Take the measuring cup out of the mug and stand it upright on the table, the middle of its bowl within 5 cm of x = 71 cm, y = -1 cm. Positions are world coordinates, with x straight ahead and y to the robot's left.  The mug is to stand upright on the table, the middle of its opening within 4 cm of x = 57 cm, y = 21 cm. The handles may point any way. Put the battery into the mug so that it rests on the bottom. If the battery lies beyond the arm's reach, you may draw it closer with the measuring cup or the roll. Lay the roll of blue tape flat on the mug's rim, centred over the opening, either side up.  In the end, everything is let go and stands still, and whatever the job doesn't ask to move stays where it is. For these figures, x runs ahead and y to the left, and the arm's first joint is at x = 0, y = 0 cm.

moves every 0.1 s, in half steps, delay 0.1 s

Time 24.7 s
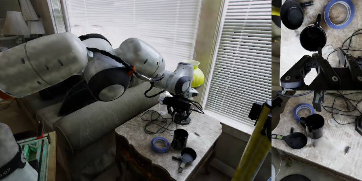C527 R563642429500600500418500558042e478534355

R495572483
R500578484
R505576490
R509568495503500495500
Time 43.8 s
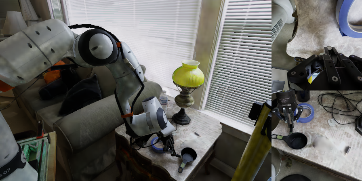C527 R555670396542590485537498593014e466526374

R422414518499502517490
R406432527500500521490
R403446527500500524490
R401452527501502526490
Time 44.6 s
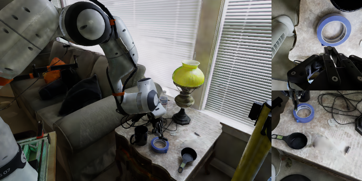C527 R538653412528596493538496593014e463506367

R400450529501500528490
R399452528501500528490
R402454525501500526490
R408458520500500524490
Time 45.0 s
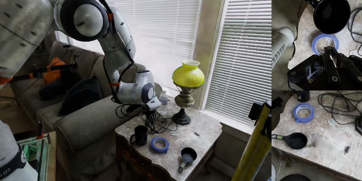C527 R527647421517598497538496592014e462501363

R418464513499500523490
R427470505497498521490
R436474500497498518490
R445478495498500515490
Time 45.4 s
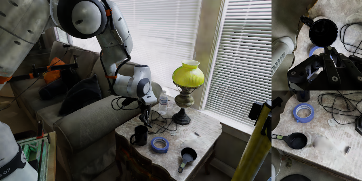C527 R518643427509600500538496592014e461498361

R450482491496500514490
R453486489495500512490
R454488487495498512490
R458490486495498512490
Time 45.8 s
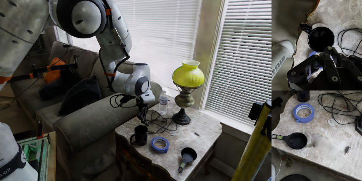C527 R514642430506600502538496592014e461497360

R463496482494500511490
R469502480495500510490
R470504478494500508490
R473504479494500508490
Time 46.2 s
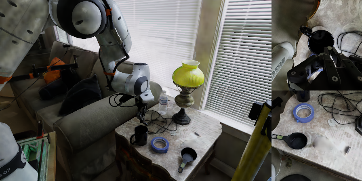C527 R513642431504600502538496592014e461497360

R476502482494500508490
R477500483495500507490
R477500483495500507490
R477500483495500507490
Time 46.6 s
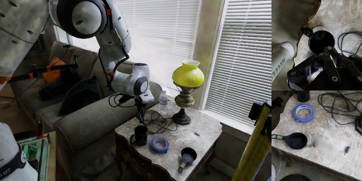C527 R512642430504600502538497592014e461497360

R480500483495498507490
R485496489
R491492492
R495490497
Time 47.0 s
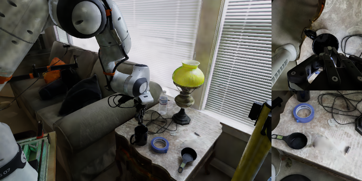C527 R510643428500600500538500593014e461497360

R499492499
R500494500
hold
hold
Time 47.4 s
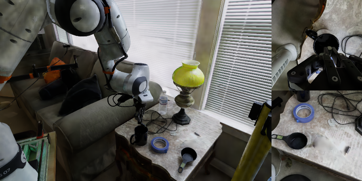C527 R509642428500600500538500593013e460496360

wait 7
R501516504
R501530507
R502550509
R505568509
R512578511
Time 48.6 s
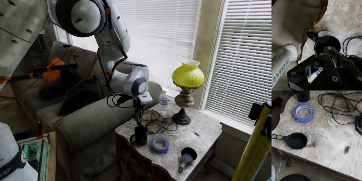C527 R508644428499600499537502593013e461497360

R519584515
R522584515503502495490
R522584515503502495490
R520570514505502493490
